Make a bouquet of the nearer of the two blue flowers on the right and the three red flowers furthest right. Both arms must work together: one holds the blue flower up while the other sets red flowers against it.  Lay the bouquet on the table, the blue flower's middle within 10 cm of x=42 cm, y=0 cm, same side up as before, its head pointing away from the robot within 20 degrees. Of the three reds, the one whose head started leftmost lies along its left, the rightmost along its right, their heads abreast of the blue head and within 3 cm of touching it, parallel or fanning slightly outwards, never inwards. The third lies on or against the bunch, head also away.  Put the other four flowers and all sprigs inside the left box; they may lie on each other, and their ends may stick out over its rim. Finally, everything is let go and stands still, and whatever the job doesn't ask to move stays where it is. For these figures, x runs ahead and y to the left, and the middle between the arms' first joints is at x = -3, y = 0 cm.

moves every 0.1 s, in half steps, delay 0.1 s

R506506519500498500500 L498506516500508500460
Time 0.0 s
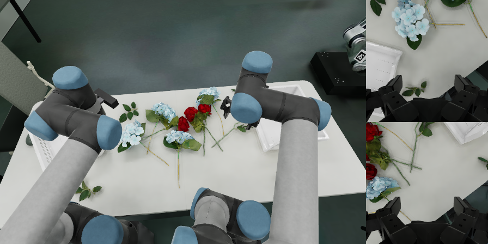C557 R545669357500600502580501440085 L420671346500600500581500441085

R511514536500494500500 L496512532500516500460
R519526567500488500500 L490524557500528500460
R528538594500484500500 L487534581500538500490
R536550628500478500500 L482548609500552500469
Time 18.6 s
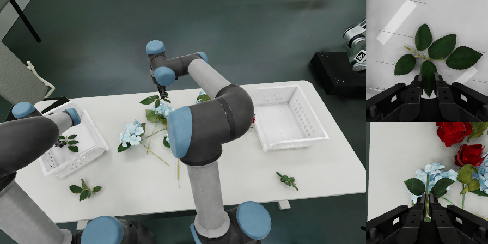C557 R466706426500600500527500404005 L329741375500600499576499435015

R469488488498512500495 L500498500500500502530
R437490476498524502495 L500498500500500500530
R410496464496534501495 L502500500500500500530
R373508451494548503495 L502480500500500500525
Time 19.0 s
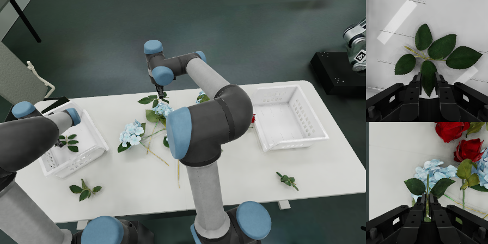C557 R461705425499600500521500402004 L329740375500600499576500435034

R346516442493558505496 L502460498500502500511
R321526432493568507496 L507426493500504500500
R306532426493574509496 L512396487500508500500
R297536421493576509496 L531368466500522500500
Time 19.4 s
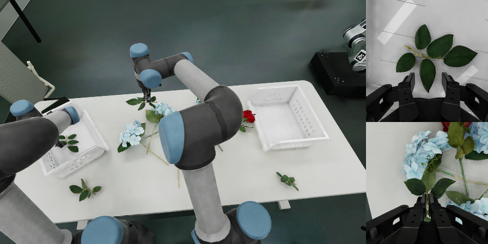C557 R442706418497600498496497400004 L329734374500600499575500434045

R291538420495578509496 L547348448500534500500
R289540418495580509496 L576356415500554500500
R287540418495580509496 L597370388500570500500
R285540417496580512496 L619404364500584500500
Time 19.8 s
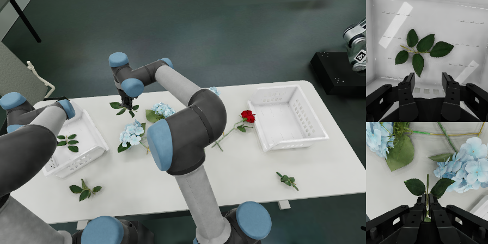C557 R417711409492600497464495407004 L336717367500600500564500423045

R285540417496580512496 L633434346500594500500
R287542420498580512496 L642462337500600500500
R289542420498580512496 L647482332500604500500
R294548423501578510496 L650494328500604500500
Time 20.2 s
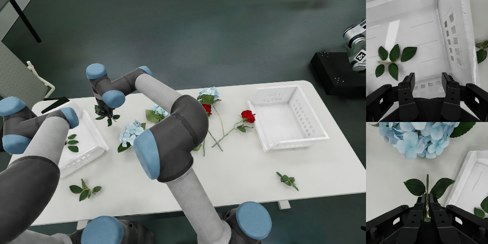C557 R392715399487599500436491424004 L352708349499600500529500404045

R300552423501576510496 L650502328498606500500
R312564427501570510496 L643510333498602500500
R323574432503566508496 L636514340498598500500
R350588442503556508496 L619520358498586500500
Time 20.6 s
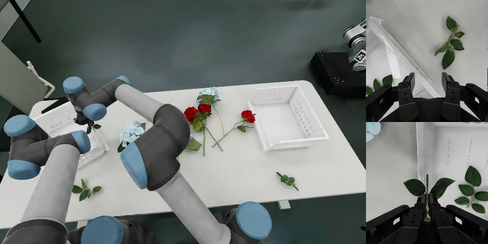C557 R368721391483598505416488447004 L370708329499600500487500401045

R375598451503548506496 L607524375500578500500
R412598464501534504496 L583532402500560500500
R443594476502522502496 L562540425500546500500
R468572486500512502496 L541534451498530500500
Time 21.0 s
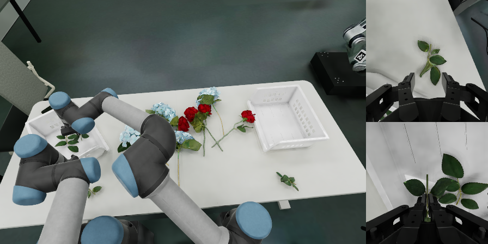C557 R354732385482598510408487463003 L382711315499600501457500409045

R483548492500506500496 L524526471498518500500
R493530495 L512516483498510500500
R496516497 L505508491
R498510498 L503506494
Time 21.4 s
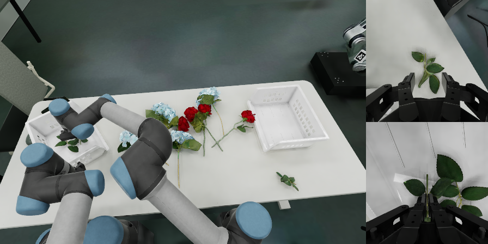C557 R352737385482598510407486465003 L385713312499600501451500413045

R500506498 L501504496
R500504498
hold
hold
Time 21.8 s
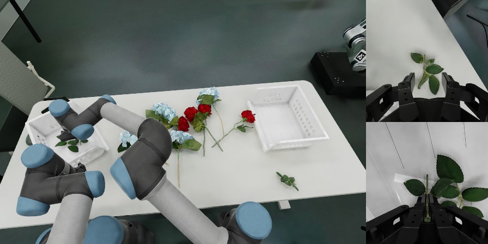C557 R352738384482598510407487465003 L385714311499600500450500413045

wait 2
R500502500500500500540 L506516503500498500531
R500500500500500500540 L512532504500498500531
R500500500500500500540 L519562507500500500531
R500500500500500500540 L525586509500500500531
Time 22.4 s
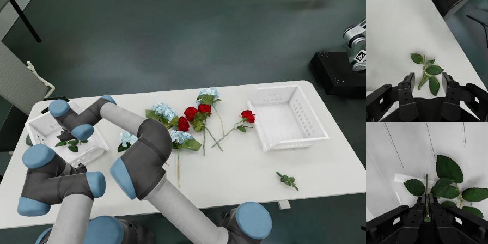C557 R352738384482598510407487465010 L386716311499600500451500413054

R502478500500500500534 L523610507500500500522
R504458499500500500520 L517626506500500500508
R519420496500500500505 L512626504
R531384494500498500500 L506620501
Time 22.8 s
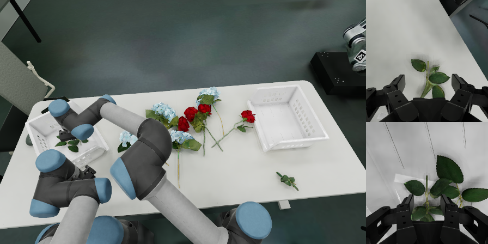C557 R352736384482598510407487465044 L388729312499600500450499413076

R568358487500494500500 L504600499
R603344481500492498500 L502584498
R647358473498488498500 L502558498
R680378467498486498500 L502536500
